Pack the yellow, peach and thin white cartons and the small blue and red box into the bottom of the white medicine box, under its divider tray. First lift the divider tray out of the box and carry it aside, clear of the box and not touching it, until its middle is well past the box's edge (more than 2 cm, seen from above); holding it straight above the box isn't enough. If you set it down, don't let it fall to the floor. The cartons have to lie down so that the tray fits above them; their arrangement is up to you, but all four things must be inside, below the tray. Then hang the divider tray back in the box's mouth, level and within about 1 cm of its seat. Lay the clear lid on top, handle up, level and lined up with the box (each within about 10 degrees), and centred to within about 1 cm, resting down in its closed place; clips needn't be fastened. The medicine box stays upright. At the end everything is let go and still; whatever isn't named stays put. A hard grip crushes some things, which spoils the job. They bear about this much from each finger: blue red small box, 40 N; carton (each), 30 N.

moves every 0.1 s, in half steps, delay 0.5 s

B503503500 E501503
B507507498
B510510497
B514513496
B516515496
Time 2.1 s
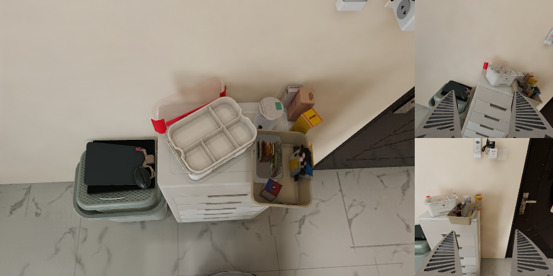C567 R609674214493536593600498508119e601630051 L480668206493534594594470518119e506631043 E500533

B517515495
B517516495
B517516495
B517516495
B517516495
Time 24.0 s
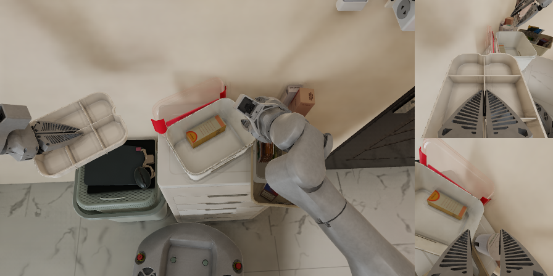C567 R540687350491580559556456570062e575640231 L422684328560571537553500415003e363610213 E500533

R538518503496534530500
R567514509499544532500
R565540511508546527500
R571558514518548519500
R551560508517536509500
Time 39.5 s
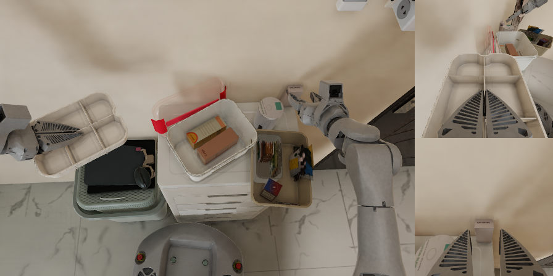C567 R581702373494565576600500508064e569645230 L422684328560571537553500415003e363610213 E500533

R499496510
R498492504
R500494502
R500496502
hold
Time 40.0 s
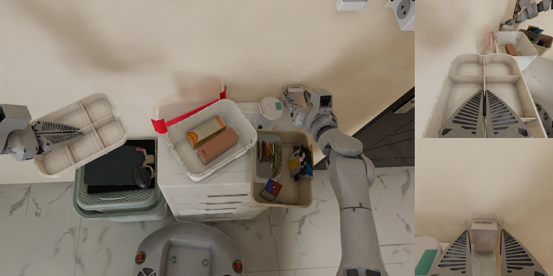C567 R580713381491555583599500511066e563646231 L422684328560571537553500415003e363610213 E500533

R502498500500500500495
R500496502502500500495
R500498502502500500491
R500498500500500500491
R500500498500500500491
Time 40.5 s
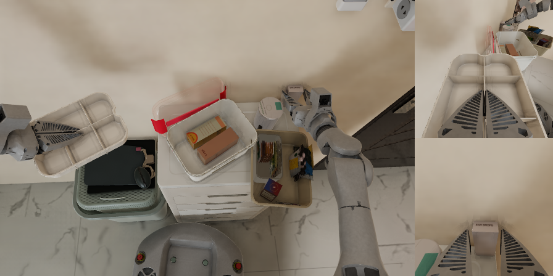C567 R579713382491554584599500511066e563646232 L422684328560571537553500415003e363610213 E500533

R500500498500500500491
R504502498500500500491
R504500500500500500491
R502500500500500500495
R502500500500500500495
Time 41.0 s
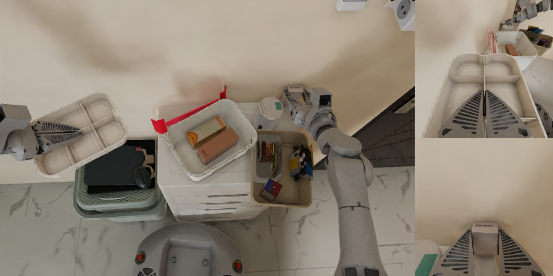C567 R579712382490554584599500511053e563646232 L422684328560571537553500415003e363610213 E500533

R502500500500500500495
R502500500500500500506
hold
hold
hold
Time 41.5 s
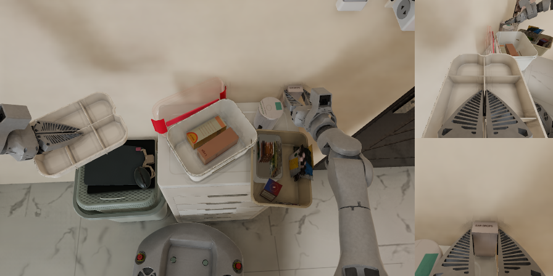C567 R579712382490554584599500511051e563646232 L422684328560571537553500415003e363610213 E500533

R500476494498500498500
R501452488
R497422488488500499500
R495412486478500500500
R492382495476498496500
R490374495475496494500
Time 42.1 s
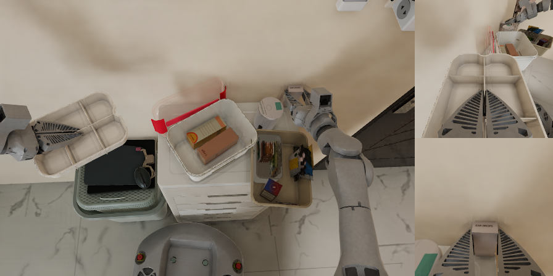C567 R580712382491554584599500511051e563645232 L422684328560571537553500415003e363610213 E500533

R469392484484482481500
R458418473492470471500
R443456460497460462500
R438474457503454458500
R432488451504450456500
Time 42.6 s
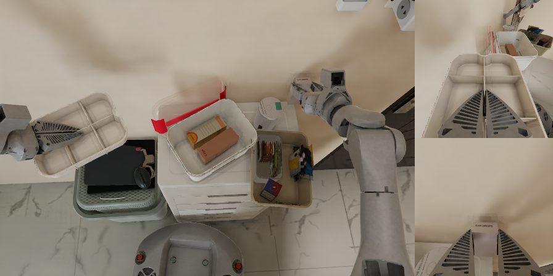C567 R579693378492567574599499512051e569638235 L422684328560571537553500415003e363610213 E500533

R434492449504450456500
R430488451507450457500
R430482455509450457500
R426484454507450457500
R424482452505450457500
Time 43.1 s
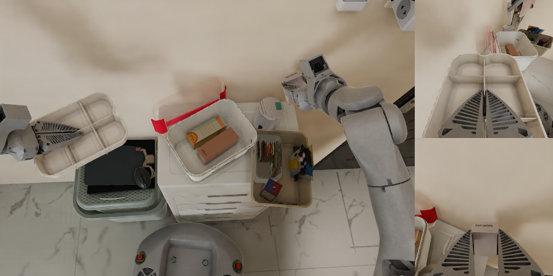C567 R566680369492574567586471542051e578631235 L422684328560571537553500415003e363610213 E500533

R418484450504450456500
R412488449504450456500
R399500440502452456500
R392508434500454456500
R388516433499458458500
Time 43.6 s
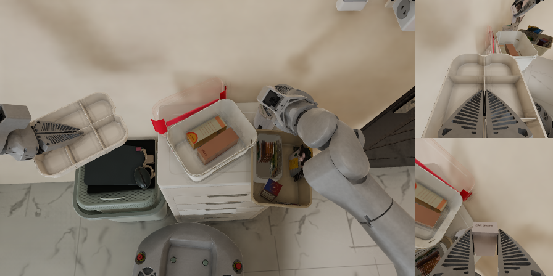C567 R550681355492575566542442570051e590628228 L422684328560571537553500415003e363610213 E500533

R391516437499460460500
R410510453498470470500e455482544
R433502469498480480500e461488533
R466508481499490490500
R487500493
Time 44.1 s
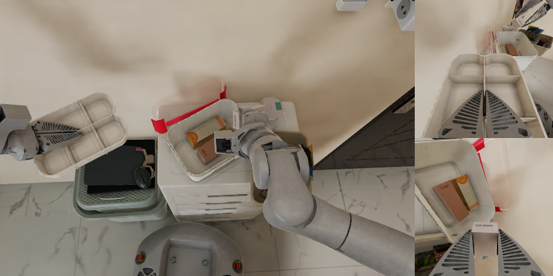C567 R529685339497578563484437576051e591620231 L422684328560571537553500415003e363610213 E500533

R498500496
R498502494
R498502494
R498502496
hold
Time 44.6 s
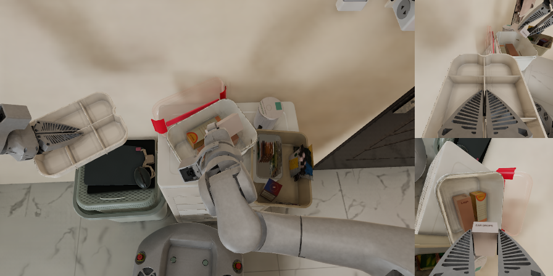C567 R514688331501578562458444571051e583616240 L422684328560571537553500415003e363610213 E500533

hold
R494522500487500493500
R490544503475500486500
R482556505468498480500
R481560508466496479500
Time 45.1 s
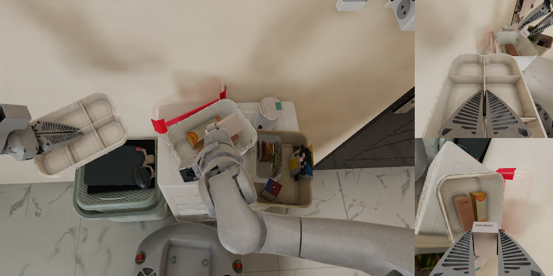C567 R514688330501578562458444571051e582616240 L422684328560571537553500415003e363610213 E500533

R485558509470496480500e409474541
R493556509472498482500e410476533
R487534519487498489500
R483534509494498496500
R484538495
R483534491e478496504
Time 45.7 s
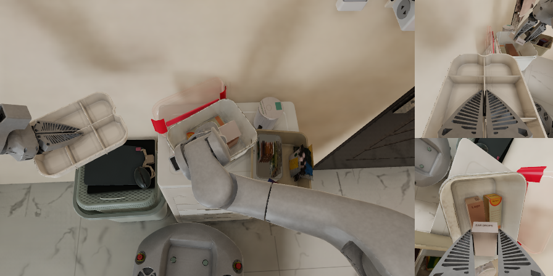C567 R513701330514590541452470582051e568614248 L422684328560571537553500415003e363610213 E500533

R487522491e486490505
R492498501
R498496502
hold
hold
